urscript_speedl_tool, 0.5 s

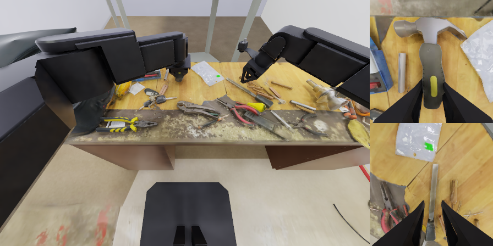R 259 360 425, -18 97 17, 71 1 71, 34. L -26 399 497, 0 96 27, 100 0 1, 34. Base. Camera 418, 0 87 50, 100 0 0

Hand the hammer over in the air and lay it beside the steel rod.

speedl(in_tool([0.002, 0.002, -0.004, 0.00, 0.01, 0.00]), a=5) # right
rq_move(169) # right
speedl(in_tool([-0.005, 0.002, 0.009, 0.01, 0.00, 0.00]), a=5) # left
rq_move(255) # left
set_base([0.000, 0.000, 0.000])
